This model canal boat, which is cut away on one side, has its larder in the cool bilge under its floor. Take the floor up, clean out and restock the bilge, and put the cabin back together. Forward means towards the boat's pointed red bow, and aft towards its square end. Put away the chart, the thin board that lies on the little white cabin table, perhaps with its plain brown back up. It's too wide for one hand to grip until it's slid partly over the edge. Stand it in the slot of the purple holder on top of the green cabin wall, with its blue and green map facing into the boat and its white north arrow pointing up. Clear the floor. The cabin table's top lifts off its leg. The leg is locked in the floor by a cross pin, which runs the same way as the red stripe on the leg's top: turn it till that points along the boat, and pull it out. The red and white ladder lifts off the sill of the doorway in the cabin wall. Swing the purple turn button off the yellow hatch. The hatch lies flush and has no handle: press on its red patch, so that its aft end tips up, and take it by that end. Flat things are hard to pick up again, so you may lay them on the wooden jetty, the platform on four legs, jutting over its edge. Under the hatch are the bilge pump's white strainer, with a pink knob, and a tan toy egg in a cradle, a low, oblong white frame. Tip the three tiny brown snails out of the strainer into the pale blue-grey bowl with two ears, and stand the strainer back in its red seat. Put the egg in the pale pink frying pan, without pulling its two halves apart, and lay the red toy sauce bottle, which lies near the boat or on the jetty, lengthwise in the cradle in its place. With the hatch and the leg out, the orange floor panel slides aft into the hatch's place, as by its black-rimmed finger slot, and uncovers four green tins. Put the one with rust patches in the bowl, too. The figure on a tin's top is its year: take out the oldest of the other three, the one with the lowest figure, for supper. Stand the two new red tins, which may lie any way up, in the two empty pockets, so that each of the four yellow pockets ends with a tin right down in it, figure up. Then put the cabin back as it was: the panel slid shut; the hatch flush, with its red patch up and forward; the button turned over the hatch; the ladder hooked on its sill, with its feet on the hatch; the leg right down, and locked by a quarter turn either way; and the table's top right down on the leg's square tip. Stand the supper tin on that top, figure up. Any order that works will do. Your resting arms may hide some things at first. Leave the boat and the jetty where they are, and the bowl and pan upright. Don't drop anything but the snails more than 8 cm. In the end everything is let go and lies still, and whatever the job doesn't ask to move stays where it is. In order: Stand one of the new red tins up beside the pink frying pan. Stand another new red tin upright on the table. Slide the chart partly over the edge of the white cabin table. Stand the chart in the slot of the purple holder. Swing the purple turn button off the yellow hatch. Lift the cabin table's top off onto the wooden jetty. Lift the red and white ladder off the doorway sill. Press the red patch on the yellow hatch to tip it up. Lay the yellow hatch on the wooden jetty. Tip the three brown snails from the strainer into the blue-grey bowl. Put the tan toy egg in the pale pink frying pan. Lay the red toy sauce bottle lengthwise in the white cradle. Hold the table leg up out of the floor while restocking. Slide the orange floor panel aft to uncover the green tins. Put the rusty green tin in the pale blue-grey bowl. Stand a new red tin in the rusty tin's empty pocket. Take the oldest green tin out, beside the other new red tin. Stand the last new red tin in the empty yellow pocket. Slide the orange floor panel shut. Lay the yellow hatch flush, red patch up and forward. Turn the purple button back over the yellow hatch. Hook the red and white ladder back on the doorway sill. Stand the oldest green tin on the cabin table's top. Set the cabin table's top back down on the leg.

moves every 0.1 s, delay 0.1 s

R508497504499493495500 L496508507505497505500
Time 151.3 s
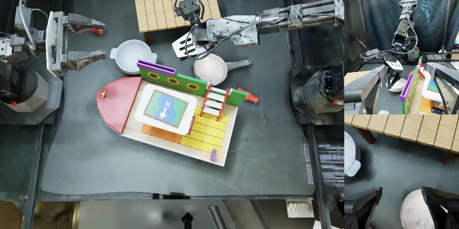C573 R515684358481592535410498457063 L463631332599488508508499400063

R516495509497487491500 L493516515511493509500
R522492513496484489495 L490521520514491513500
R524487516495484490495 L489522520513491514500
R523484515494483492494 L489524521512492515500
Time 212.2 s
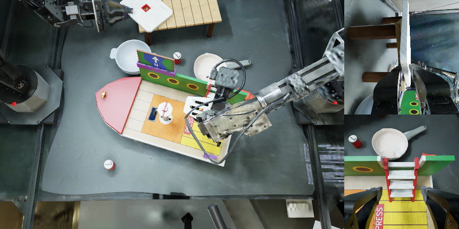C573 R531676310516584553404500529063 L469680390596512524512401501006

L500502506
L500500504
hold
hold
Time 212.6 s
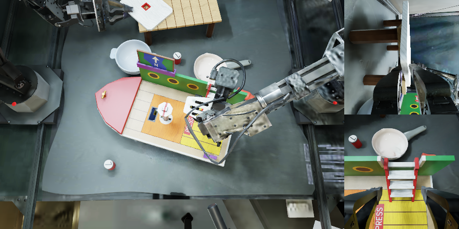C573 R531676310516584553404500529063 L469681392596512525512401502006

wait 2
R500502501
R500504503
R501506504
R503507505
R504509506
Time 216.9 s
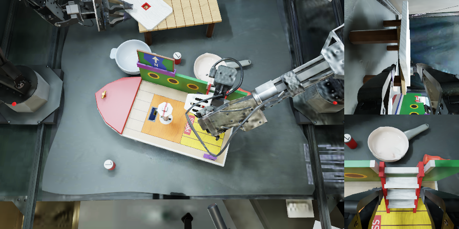C573 R533683314517583553404500529057 L469681392596512525512401502031

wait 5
R501497500 L491499497
R502494499 L481498495
R502490499 L473497493
R501486500 L470495491
R500480500 L480496492
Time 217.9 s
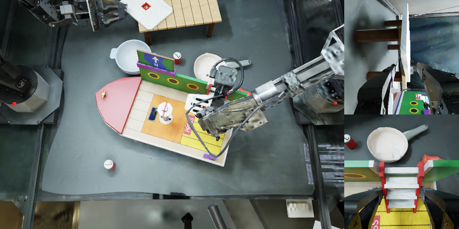C573 R533683314517583553404501529057 L463680391596512525512401502031

R500474500 L490498494
R499468497 L498499494
R498464495 L499499495
R495468485 L499499494
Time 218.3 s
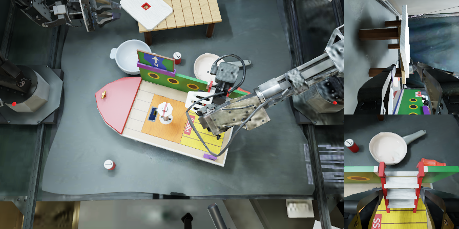C573 R533677314518582554405502530057 L460680391596512526512401502031

R491475474 L499499495
R491484463498498501490 L500499496
R493492457497497501490 L500500498
R508500463493496503490
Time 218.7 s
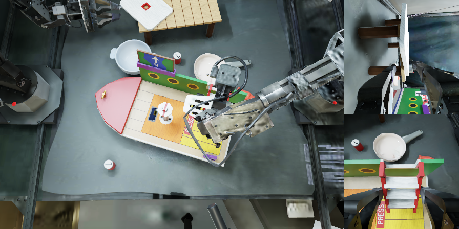C573 R531670307518583553405501530057 L460680390596512526512401502031

R523506470488495504490
R530506477486494505490
R533505480485495507490
R535507480484495507490
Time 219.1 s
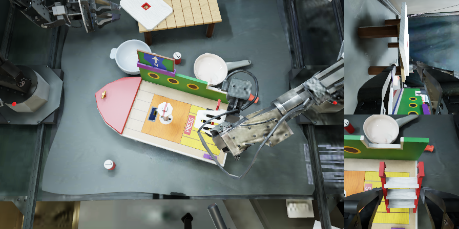C573 R538673297512589544403501525057 L460680390596512526512401501031

R533506482485496507490
R533508482485497506490
R534511481484498506490
R534512481485498505490
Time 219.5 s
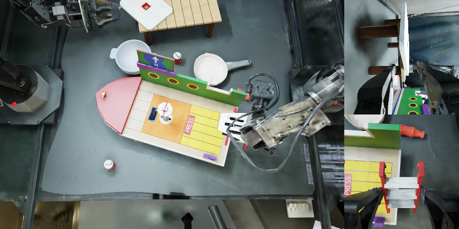C573 R550677292504596528403498522057 L460680390596512526512401501031

R534513480485498505490
R535515480485498504490
R536518480485499503490
R525512486490499502490
